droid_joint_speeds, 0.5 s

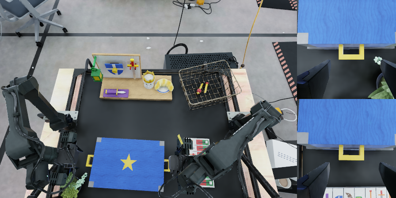R joints 37 106 99 -64 16 36, -211 -94 186, 2 43 -90, 100 -5 0, 60. L joints -66 72 67 -72 -23 -62, -190 306 185, -3 -43 -90, -100 5 0, 60. Camera -248 13 910, 42 0 -91, 0 -100 0

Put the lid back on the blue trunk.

[0.00, 0.00, 0.02, -0.01, 0.00, -0.01, 0.24, 0.00, 0.00, 0.01, -0.01, 0.00, -0.01, 0.23]
